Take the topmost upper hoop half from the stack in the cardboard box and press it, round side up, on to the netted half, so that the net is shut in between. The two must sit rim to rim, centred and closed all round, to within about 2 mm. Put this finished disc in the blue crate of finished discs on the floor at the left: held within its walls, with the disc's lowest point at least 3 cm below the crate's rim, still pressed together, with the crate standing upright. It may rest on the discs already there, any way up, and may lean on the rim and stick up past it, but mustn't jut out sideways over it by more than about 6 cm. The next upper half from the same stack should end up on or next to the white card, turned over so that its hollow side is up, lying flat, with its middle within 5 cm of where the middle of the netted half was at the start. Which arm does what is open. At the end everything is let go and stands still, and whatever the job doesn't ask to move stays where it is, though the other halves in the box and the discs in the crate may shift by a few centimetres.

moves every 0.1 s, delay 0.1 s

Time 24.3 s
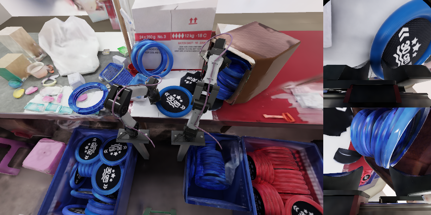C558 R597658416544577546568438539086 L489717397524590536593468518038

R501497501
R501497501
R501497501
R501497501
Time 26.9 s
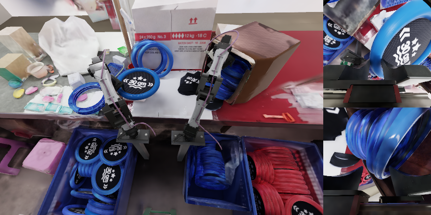C558 R606663425539583539574446540086 L428666385500594534563473573038

R484504488498498504500 L434479472508471504490
R482503488498498504500 L436482466508471505490
R481503488498498504500 L441486459507472506490
R480504490498498504500 L443488454507472506490
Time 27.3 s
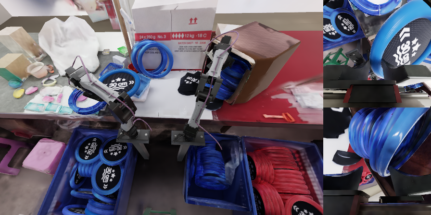C558 R603663422537584539575448541086 L404665369486594532526472593038

R480505490498498504500 L448492450506473507490
R481505490497498504500 L450496447505473508490
R487505493496497505492 L457503443504474508490
R493505496496497506492 L463510440503475506490
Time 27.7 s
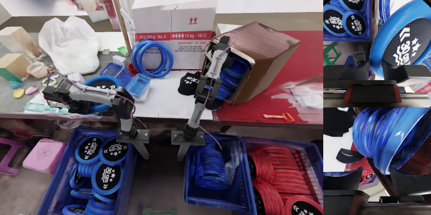C558 R600662419536585539575449542084 L388667348472593526492471595038

R499503500496497508485 L471518438502476504490
R503504504495497509490 L474521437502477504490
R509507508495497508485 L476525437502480504490
R511510508495497508490 L475528438502482505490
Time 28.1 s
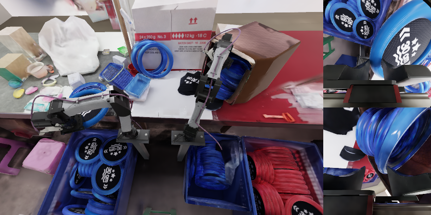C558 R600659418531588536577455544066 L380676325466593516464471589038

R507511507496497506494 L474533441502485504490
R503510506497497504500 L473536444502488504490
R500511505497497503500 L472540447502491504490
R499512504497498503500 L471543449501493504490
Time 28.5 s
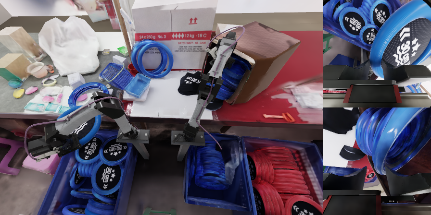C558 R602658419528589536578457545061 L373691303464593510449471581038

R500513504497498503500 L471547456501495504490
R500513504497498503500 L471549461501496504490
R500511503497498503500 L473554471501498503490
R500506501 L474557477500498502490
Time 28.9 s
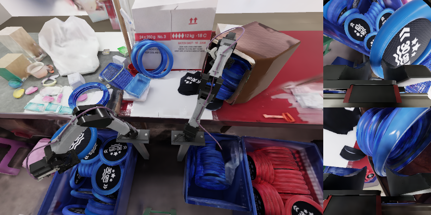C558 R602661420526590534578459548061 L365711289463593508445472578038

R499503500 L475562487499499501490
R499502500 L476565492499500500490
R499502500 L479569498498500499490
R499502500 L478571502497500498490
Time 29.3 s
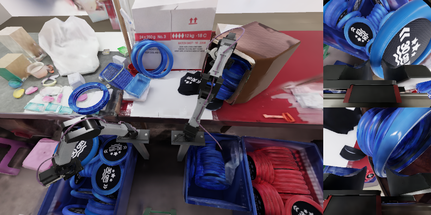C558 R602661420526591534578460548061 L360732285464593507445472579038

L479572507497501497490
L479572507497500497490
L477571506496500498490
L472568503495500500490
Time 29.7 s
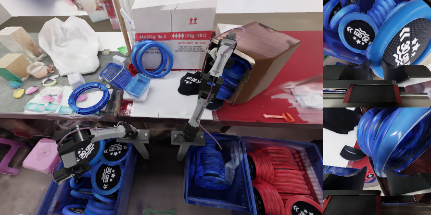C558 R602661420525591534578460548061 L360764290472596508446477581038

L467565502494501501490
L467565503493501501490
L469559504494501501490
L472552504494501502490
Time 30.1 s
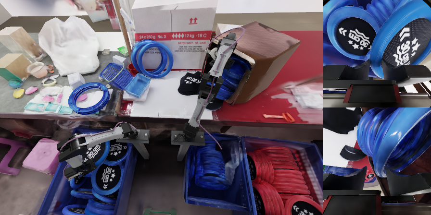C558 R602661420525591534578460548061 L357787294477597507449482584038

L472538500494500503490
L471527497494499504490
L471511493495498505490
L471501492496498506490
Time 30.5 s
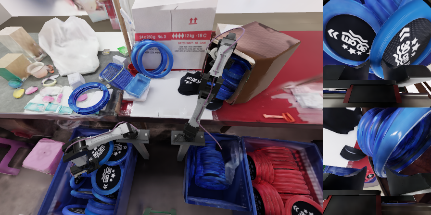C558 R602661420525591534578460548061 L357803297482598505451486586038

L473495491496498507490
L474495492497498507490
L476495493497498506490
L477495493497498506490
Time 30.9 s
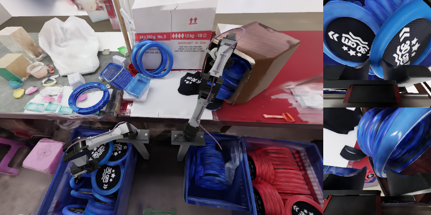C558 R602661420525591534578460548061 L355803296480598504451486586038

L480495494497498505490
L488497497499499503490
L494499499
L497499499
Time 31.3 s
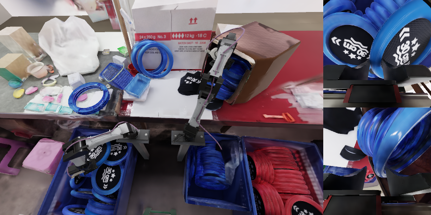C558 R602661420525591534578460548061 L350802295476597502450486585038

hold
hold
hold
R501501501 L501503501501500499490
R503502502 L501506501502499499490
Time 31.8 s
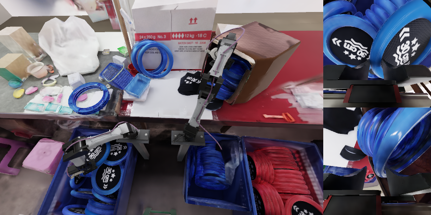C558 R602661420525591534578460548061 L350801294476597502450486585038

R504502503 L501508501502499498490
R505500504 L503509502503499497490
R506497505 L503510502504499498490
R506495505 L502508502504499499490
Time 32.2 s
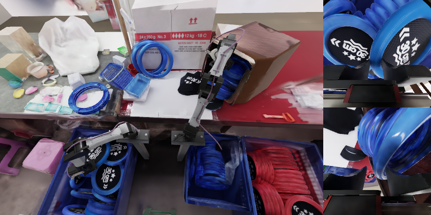C558 R603663420524592532579462549061 L349804294477597503449486585038

R506496504 L502508502504499499490
R505496503 L502508503504500499490
R504496503 L502508503504500499490
R504496503 L503508502503500499490
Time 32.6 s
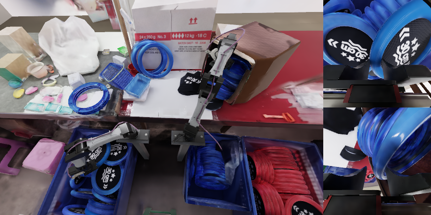C558 R603663421524592532579462549061 L349807295478598504449485584038

R505496503 L503509502
R504496502 L503508502
R503496501 L504509501
R502495500 L505510500
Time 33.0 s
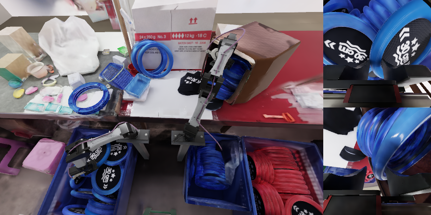C558 R604663421524592533579462549061 L348809295478597505449484584038

R502495500 L506511500
R502496500 L508512500
R500500500500500500500 L500500500500500500490
L500500500
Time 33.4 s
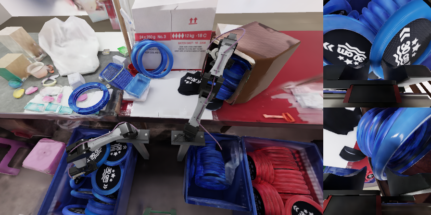C558 R604663421524591533579462549061 L347810295477597506449482584038

hold
hold
R502496501 L501500499500500500533
R505493501 L501500498500500500533
R504494501 L501500499500500500529
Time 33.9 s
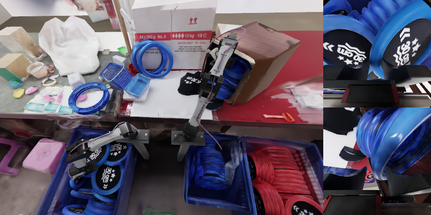C558 R605662422524591533579462549061 L347810295477597506449482584069

R502497500
hold
R499500498
R499500498
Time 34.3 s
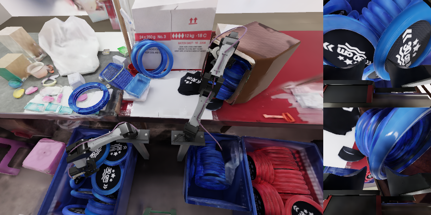C558 R605662422524591533579462548061 L347810295477597506449482584070

R499500498
R499500498
hold
hold
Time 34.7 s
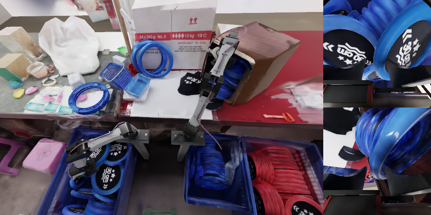C558 R605662422524591533579462549061 L347810295477597506449482584070

R499499499500500500460 L504490499
R499499499500500500460 L506481499
R500499499500500500460 L508471499
R499499500500500500465 L503462494
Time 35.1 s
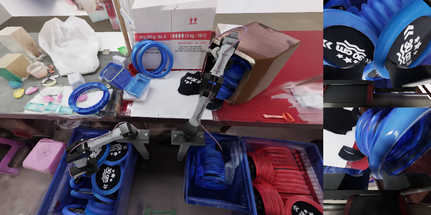C558 R605662422524591533579462549036 L350809297479597508449482584070

R495494497500500500465 L495450490498500503500
R492489495500500500465 L493443489498500503500
R485487493502500499490 L492437494499501503500
R481486493504500497490 L494434499
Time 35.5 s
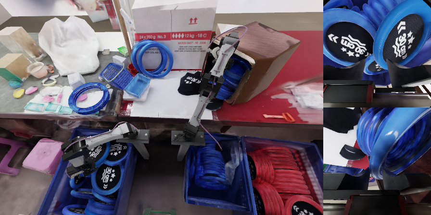C558 R604661420523592532579464549036 L351796296478597507449482584070

R473486488505500496490 L493429507501503503500
R466483484505499496490 L490426513502504504500
R461482478505499495490 L487422519503505505500
R459483474505499495490 L484421525503506505500
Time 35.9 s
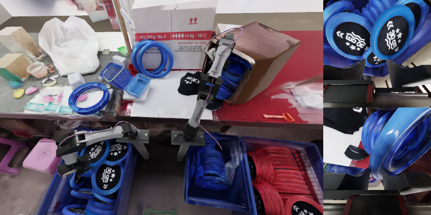C558 R595660416522591535577462551036 L348772297476597509451480585070

R458485471505499495490 L487422529504507505500
R459486470506500495490 L492423530504506505500
R458488469505499495490 L498425531504506505500
R456490469505498495490 L502425532504505504500
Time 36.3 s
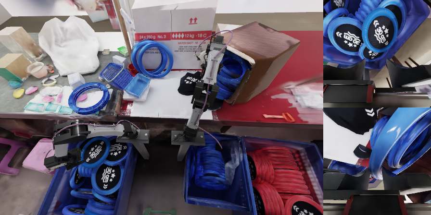C558 R582658408523590538574459553036 L344750305473595514457475587070

R454491468505497495490 L508426535505505504500
R453492467505497495490 L511427536505505504500
R451490471504497498490 L517430537505506504500
R449490474503498501490 L521431537505506504500
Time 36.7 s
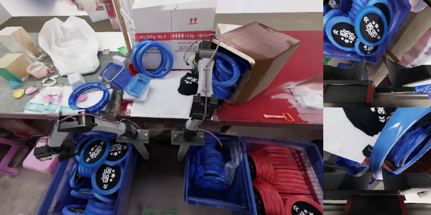C558 R562655397521588542568456559036 L346724316471593520464470588070

R445485487504499508490 L527434538506506504500
R441481497505501514490 L530436538506505504500
R439473509508502519490 L536440538506505504500
R436474515507502523490 L540443538506506503500
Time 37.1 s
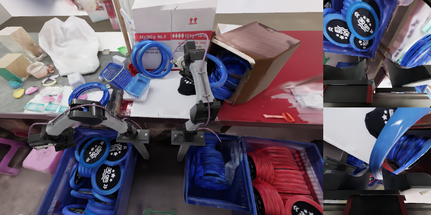C558 R545651394511589544567461563036 L353705325469591526471465589070

R441478519505501526490 L544445539506506503500
R446480522504500528490 L545447539506507503500
R454481521505500529490 L544453545508509503500
R458481520506499529490 L540459549509512502500
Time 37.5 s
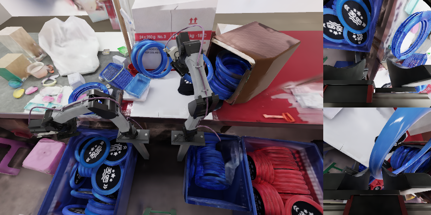C558 R527644402486586549576478561036 L368683339468588534480459589070

R465481514508502529490 L535468559511516501500
R471480509509504529490 L531473566512519501500
R477483501509507528490 L531473569514522501500
R481483493508508528490 L535471569515523500500
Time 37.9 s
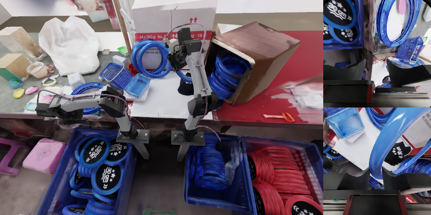C558 R518640408465573558582493557036 L378675359477584549499450586070

R482481490508507529490 L539469566515523499500
R483482490508507529490 L543466564516523499500
R482484490507505529490 L549464559516524498500
R482485490506504529490 L554463555516524497500
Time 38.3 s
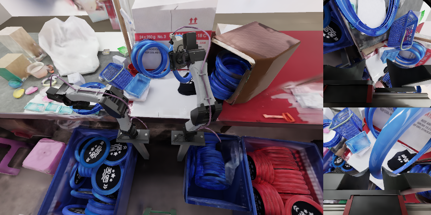C558 R513634408452553570585510551036 L392669380496577564520438576070

R483485489505501530490 L559463549515524496500
R484486488505499530490 L563464545515524495500
R483487486504497530490 L567473541513525494500
R483488484504495529490 L569481538512526492500
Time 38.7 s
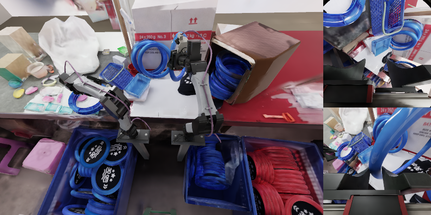C558 R509630408442531575581526552036 L408662394516569570534429562070

R484490481503492529490 L571493533509527491500
R485492479502489528490 L572504528507528489500
R485496475500486527490 L576514519503528487500
R485500472499483526490 L577518513501528486500
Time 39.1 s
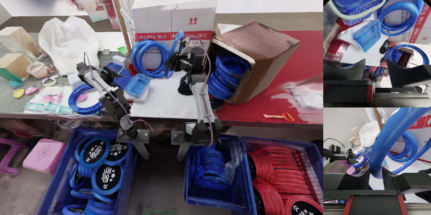C558 R505625405431501572566542563036 L434661407546560566547421539070

R487507466498479523490 L578520505499528486500
R489513461496477520490 L578519499498528486500
R490521459492476515490 L570517492497525488500
R492526459490476511490 L561514489496522489500
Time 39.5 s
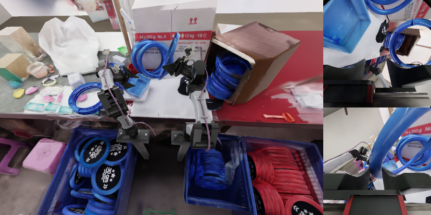C558 R503626398420481558545546577036 L456667409568554549549416524070

R494524466490480507490 L547511489496516491500
R496523473489484505490 L537509490497513492500
R498517485489490504490 L522506491497507494500
R499511493491495503490 L512504493497503495500
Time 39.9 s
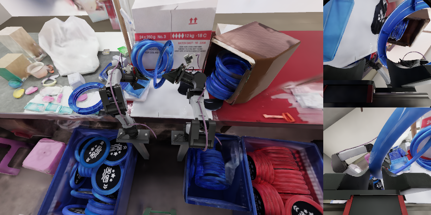C558 R501632387411478540524551583036 L471670407580550534547413516070

R500505497494498503490 L505503495497501497500
R500502499497500502490 L505503495497501497500
R501502501498501502490 L504503495497501497500
R501501502498502502490 L504503495497501497500
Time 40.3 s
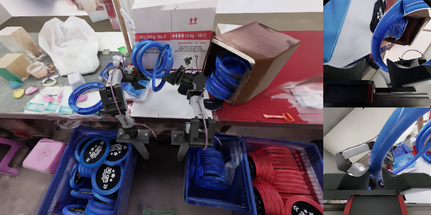C558 R501633386410479538521554581036 L472670407580549534546413516070

R501501502499502502490 L504502496498501498500
R501499501 L503502497
R501498501 L502501498
R501497501
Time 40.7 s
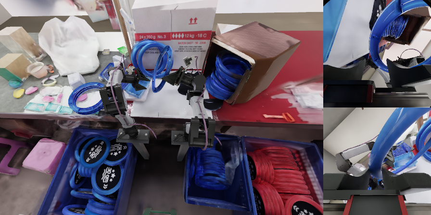C558 R501634386410479539521557580036 L473671406582548532545412518070

R501497500
hold
hold
hold
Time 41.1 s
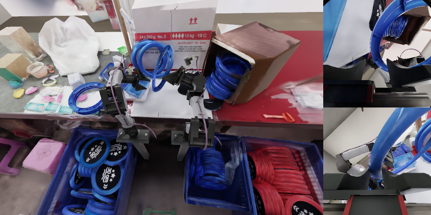C558 R501634387411478540522556580036 L473671406582548532544412518070

hold
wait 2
L507504503
L514507506
L519509506
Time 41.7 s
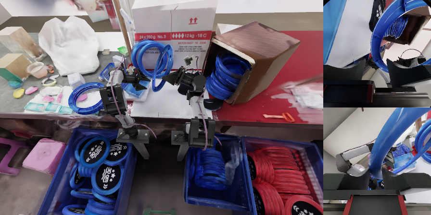C558 R501633386411478540522556580036 L474672407582547532545412515070

L519510506496499501500
L518511507496498501500
L518512509496497502500
L510511506495496502500
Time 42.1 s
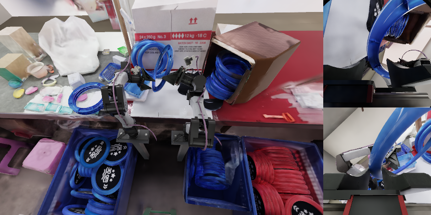C558 R501633386411478540522556580036 L482674409584545531544411512070

L503508503495496502500
L498507504496496503460
L497505504498497503460
L497505504499498503460
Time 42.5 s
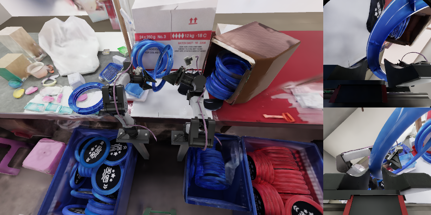C558 R501633386411477540522555581036 L484676410582548531545412517038

R499503500 L499501502499499501463
R499503500 L499501502499499501463
R499502500 L499501502499499501463
R499502500 L499501502
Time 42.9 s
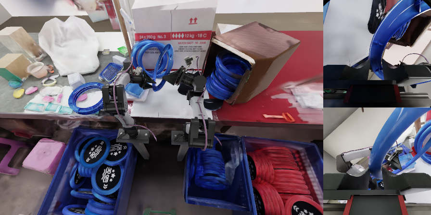C558 R501633386411477540522555581036 L484676410582548531545412517038

R499502500 L499501502
R499502500 L499500502
L499500502
L499499502
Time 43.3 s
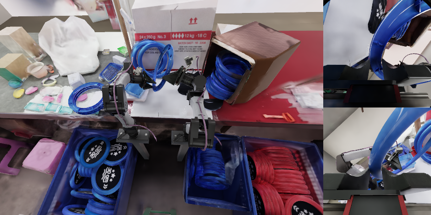C558 R501633387411477541522556580036 L484677410582549531545413518038

L499499502
L499499502
L499498502
L499498502
L499498502
L499498502
L499498502
L500498502
L500498501
hold
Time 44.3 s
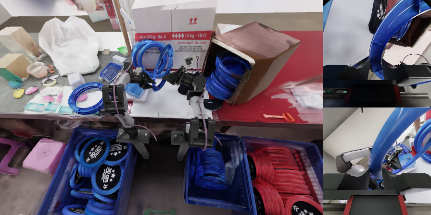C558 R501633387412477541522556580036 L484677410582549531546413518038

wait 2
R500500499500500500540
R500500499500500500540
R500500500500500500540
R501498502500501501514 L501498498502502499490
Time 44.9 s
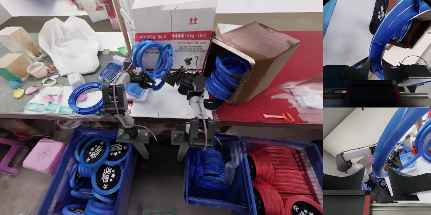C558 R501634386410479539522556580075 L483677411580550532546414521038

R501498502500502501510 L501498498503503498490
R501498502 L502498498503503498490
R501498502 L502498497503503499490
R501497502 L502498497503503499490
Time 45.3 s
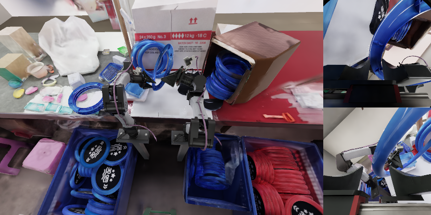C558 R501634386410479539522556580086 L483677411580550532546414521038

R501498502 L501499498502502499490
R501498501 L501499498
hold
hold
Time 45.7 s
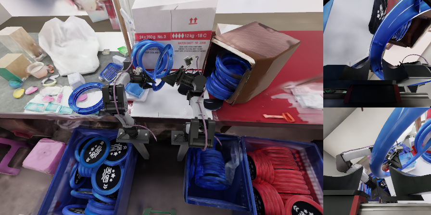C558 R501634386411478540522556580086 L484676410581549531545413518038

hold
R508498507499504501500
R517495514499509502500
R532491523497516504500
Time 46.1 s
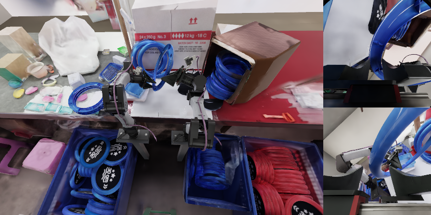C558 R503633388413478544525556579086 L484676410582549531545413518038

R542487529496521506500
R549483529496523507500 L503510497498500505490
R551479527498523507500 L506519495496500510490
R555477525498525508500 L510533490494501518490
